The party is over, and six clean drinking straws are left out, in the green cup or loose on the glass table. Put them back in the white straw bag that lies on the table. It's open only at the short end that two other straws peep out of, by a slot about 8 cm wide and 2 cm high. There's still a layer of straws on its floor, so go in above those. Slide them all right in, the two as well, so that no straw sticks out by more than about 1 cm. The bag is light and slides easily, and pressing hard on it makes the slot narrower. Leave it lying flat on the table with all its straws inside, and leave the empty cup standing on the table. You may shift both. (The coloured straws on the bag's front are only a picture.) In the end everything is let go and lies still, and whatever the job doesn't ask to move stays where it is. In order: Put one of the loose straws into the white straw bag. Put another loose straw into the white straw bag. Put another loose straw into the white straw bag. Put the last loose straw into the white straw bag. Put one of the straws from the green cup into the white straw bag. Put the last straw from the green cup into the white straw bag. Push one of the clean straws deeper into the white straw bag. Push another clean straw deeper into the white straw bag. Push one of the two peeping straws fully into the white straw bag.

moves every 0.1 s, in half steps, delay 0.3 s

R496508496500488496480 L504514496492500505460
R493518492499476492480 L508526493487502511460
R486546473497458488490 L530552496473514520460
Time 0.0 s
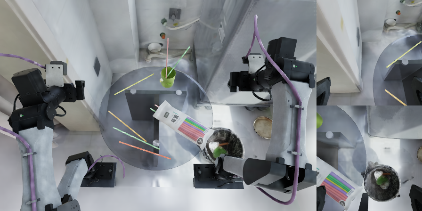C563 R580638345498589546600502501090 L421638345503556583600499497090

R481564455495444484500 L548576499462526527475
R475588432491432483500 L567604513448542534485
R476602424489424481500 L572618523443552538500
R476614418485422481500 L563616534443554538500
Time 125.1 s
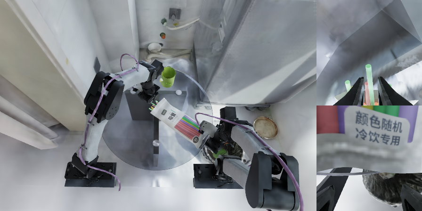C563 R568711310489599508562500579070 L493709363508600495561499579015

hold
L492486503
L484472505498502500500
L473466514500504498500
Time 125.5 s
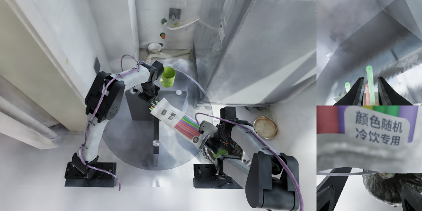C563 R568711310489599508562500579070 L494710363508600494561500579015

L465460521504504498500
L448466528508502495500
L438470529510500495500
L441472516508500495500
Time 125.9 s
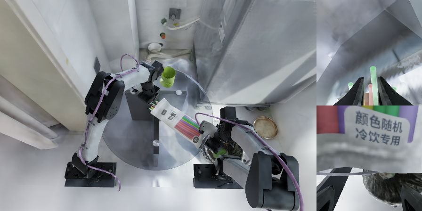C563 R568711310489599508562500579070 L492710362507599493561502579015

L455468513508498495500
L477464514508502495500
L493462515510504495500
L497462514510504495500
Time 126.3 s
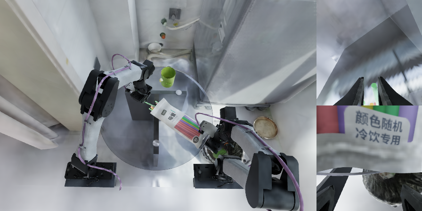C563 R568711310489599508562500579070 L484711364506599491559503581015

L499462514510504495500
L499462514510502495500
L499462514510502495500
L499466512508502495500
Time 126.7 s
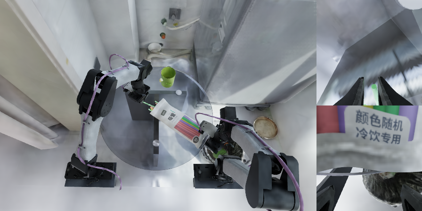C563 R568711310489599508562500579070 L481712364506599491558504581015

L497478508506502496500
L496492504
hold
L500504498
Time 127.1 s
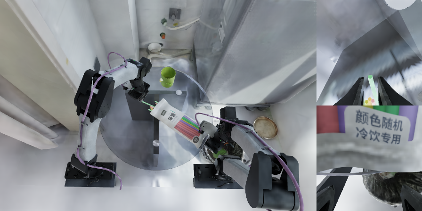C563 R568711310489599508562500579070 L481707365508600495559499581015

L502504498
L502504498
L502504498
L500504498
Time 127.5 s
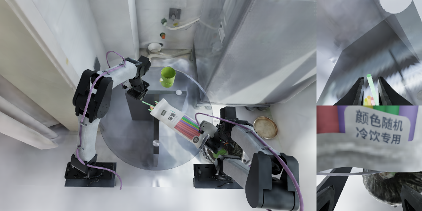C563 R568711310489599508562500579070 L481706366509600495559498580015

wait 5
R490498501502506500500 L490506507
R480498499502512500500 L479512516500498500500
R472498502502510500500 L475526518500496502485
R468500502502508500500 L477540516500494502485
R478502502502504500500 L488546501496496502500
R486502503502500498500 L495548488492500505500
R496502502 L497540490492500505500
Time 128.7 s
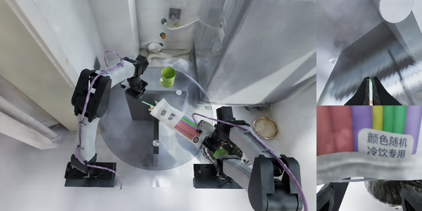C563 R564711311489599509563500578070 L478707367510599496558497581001

L497530492494500504500
L508520493496498502500
L517516491498494502500
L533514484498494502500
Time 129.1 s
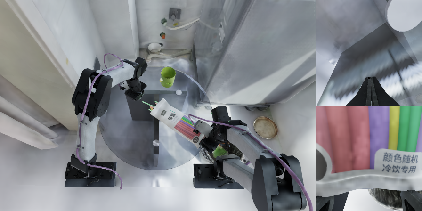C563 R562711311488599509562500578070 L477710367509599495557499582000

L546512475498494502500
L556514468
L556516466496494502500
L554514472498494502500
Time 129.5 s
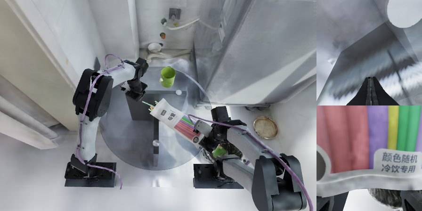C563 R562711311489599510562499578070 L479711366509599496557498582000

L552514474498492502500
L554516474498494502500
L554516474
L545516481498498502500
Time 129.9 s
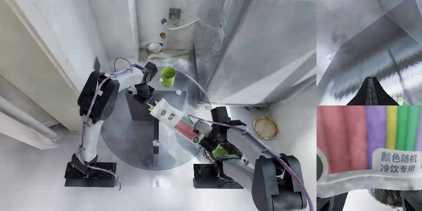C563 R562711311490599510563499578070 L488711361509599495557499582000

L537514487
L524512498
L514512503
L498504506498500502500
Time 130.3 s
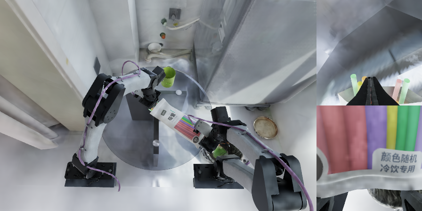C563 R562711311490599510563499578070 L496712356509599495558499581000

L485496509498504502500
L470490524
L457484537500502500500
L458492531502500500500
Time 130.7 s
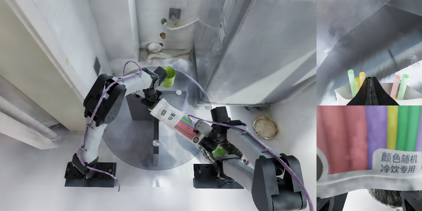C563 R562711311490599510563499578070 L497711356509599495558499582000

L469504516504498500500
L485508491502500500500
L492508478500502502500
L499496488
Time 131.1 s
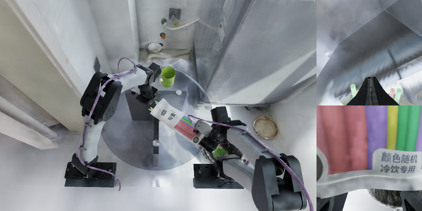C563 R562711311490599510563499578070 L490711361509599495557499582000

L504496494
L513496491502500500500
L521496486500496500500
L534498477
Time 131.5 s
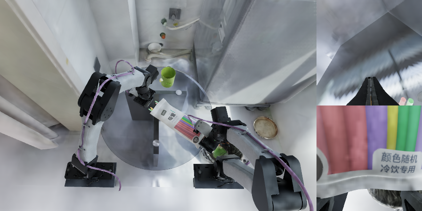C563 R562711311490599510563499578070 L488713359509599494556500583000

L544498469
L540500471500498500500
L530502476500500500500
L517502485
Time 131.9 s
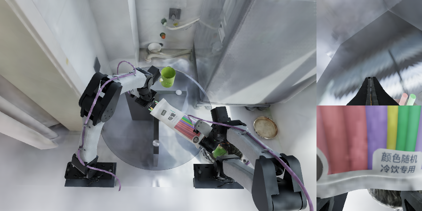C563 R562711311490599510563499578070 L491713357509599495557500582000

L509502491
L496496496498500500500
L486490503498504500500
L471482516
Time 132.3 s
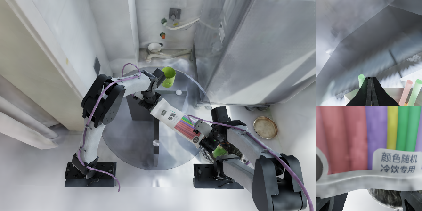C563 R562711311490599510563499578070 L495713354508600495558499582000

L460476527500502500500
L460482527502500500500
L472488522506498498500
L486492501
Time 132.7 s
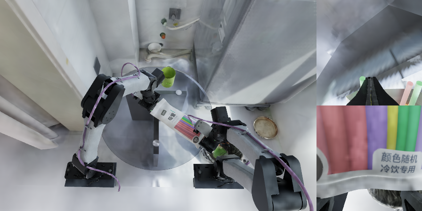C563 R562711311490599510563499578070 L493713355508599494559500581000

L493496486502500500500
L497496490
L502496498
L510496495502498500500
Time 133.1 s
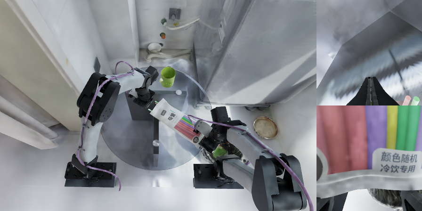C563 R562711311490599510563499578070 L488713357509599494557500582000

L518496493502496500500
L529498482
L542498473
L542500471
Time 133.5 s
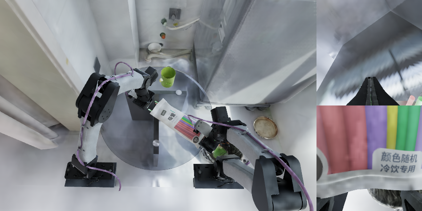C563 R562711311490599510563499578070 L487713356509599494557500582000

L534502473500500500500
L519502483
L509502489
L488498497496502502500
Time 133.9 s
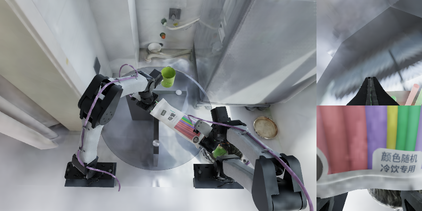C563 R562711311490599510563499578070 L493713353508600495558499582000

L470492500494506502500
L453482519492504505500
L438474535488502507500
L465468565492500507500
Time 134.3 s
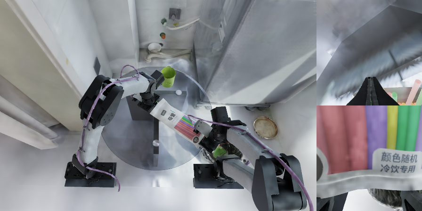C563 R562711311490599510563499578070 L493713352508600495558499581000

L496470585496500504500
L515492573498502502500
L516508551498502502500
L503516518494502504500
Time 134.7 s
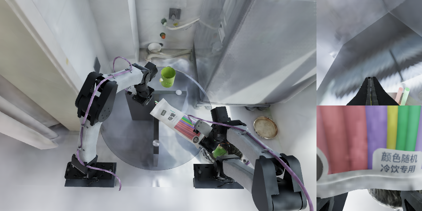C563 R562711311490599510563499578070 L487707361509599495557499582000

L496514504494500504500
L494514496494500504500
L494514496494500504500
L494514498496500504500
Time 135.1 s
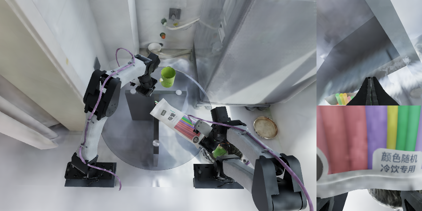C563 R562711311490599510563499578070 L491706371510599497557496582000

L494514498496500504500
L494512500
L496508500
hold
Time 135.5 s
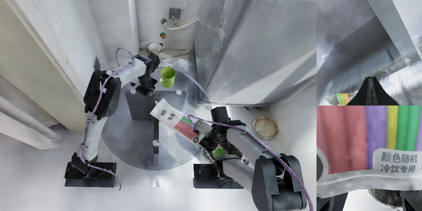C563 R562711311490599510563499578070 L491706370510599497557497582000

hold
hold
hold
hold
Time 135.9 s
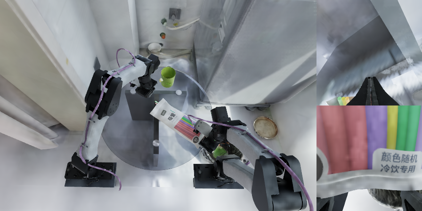C563 R562711311490599510563499578070 L490707370509599495558499582000

hold
L508506499502498498500
L518514499
L527524492
L535534485
L530534478
L526534470496498500500
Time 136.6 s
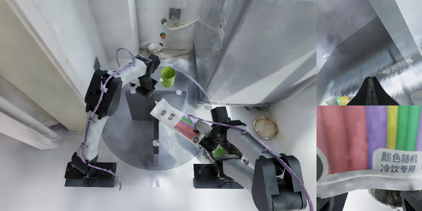C563 R562711311490599510563499578070 L491707370509599495558499582000

L516524477
L511516487
L517512487
L525510482500494498500
